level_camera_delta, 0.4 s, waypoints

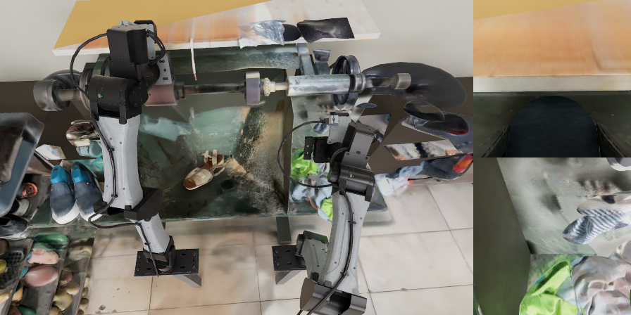R 244 646 440, -5 55 83, 100 1 5, 98. L -209 449 545, -3 45 89, 100 -2 5, 54. Camera 946, -1 86 51, 100 2 0

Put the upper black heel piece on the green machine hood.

R500500500 L499514508494501500483
